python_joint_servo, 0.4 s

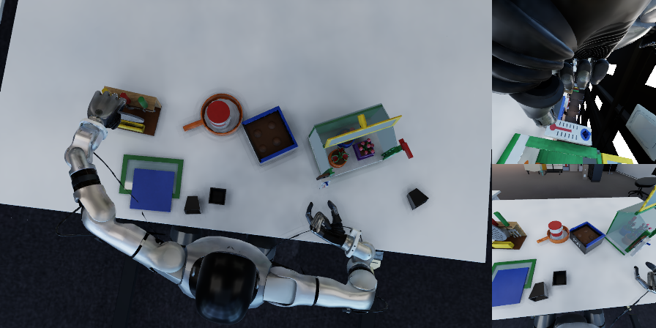R joints -11 -85 81 10 -85 80 -80, 219 -207 62, 95 29 7, 29 -96 3, 38, tips -14 -71 135, -14 -123 132, 0 -81 80, 14 -82 76, 29 -85 72. L joints -76 85 -101 46 -21 -38 -19, 342 349 136, 8 -12 -99, 100 -3 9, 4, tips -4 83 129, -8 101 127, -1 80 80, 14 84 74, 31 84 74. Camera 85 -33 1461, 14 3 -99, 20 -98 0
right.servo_j([-0.190, -1.490, 1.414, 0.169, -1.484, 1.393, -1.390])
right.gripper.move(0.038)
right.move_thumb(-0.014, -0.071, 0.135)
right.move_index(-0.014, -0.123, 0.132)
right.move_middle(0.000, -0.081, 0.080)
right.move_ring(0.014, -0.082, 0.076)
right.move_little(0.029, -0.085, 0.072)
left.servo_j([-1.329, 1.490, -1.762, 0.811, -0.369, -0.665, -0.328])
left.gripper.move(0.004)
left.move_thumb(-0.004, 0.083, 0.129)
left.move_index(-0.008, 0.101, 0.127)
left.move_middle(-0.001, 0.080, 0.080)
left.move_ring(0.014, 0.084, 0.074)
left.move_little(0.031, 0.084, 0.074)

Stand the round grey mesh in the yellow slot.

right.gripper.move(0.040)
right.move_thumb(-0.013, -0.072, 0.135)
right.move_index(-0.014, -0.122, 0.132)
left.servo_j([-1.326, 1.541, -1.766, 0.726, -0.352, -0.635, -0.285])
left.gripper.move(0.000)
